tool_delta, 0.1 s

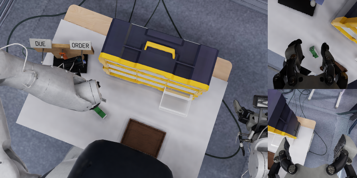R 399 1055 121, 7 56 83, 100 0 -8, 120. L -184 1225 202, -11 95 29, 95 2 30, 48. Camera 1376, 0 99 15, 100 0 0

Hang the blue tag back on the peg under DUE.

L543499480495499516501
